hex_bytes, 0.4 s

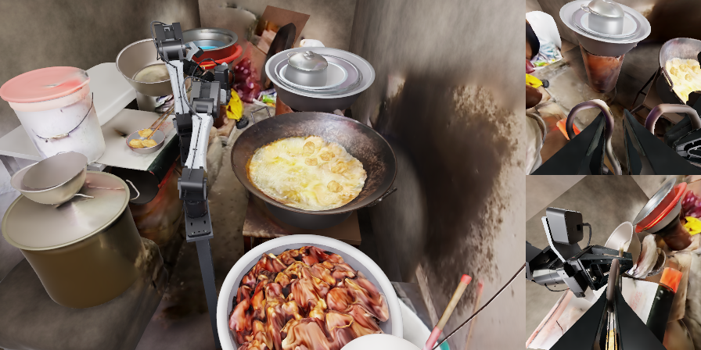R -268 642 1482, -59 3 81, 53 77 36, 7. L -281 649 1551, 75 57 33, 46 -8 -88, 24. Camera 948, 0 63 78, 100 0 0

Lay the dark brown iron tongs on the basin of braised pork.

8017FD811800800800FFF7FE8017FF7FD7FE7F3B8F
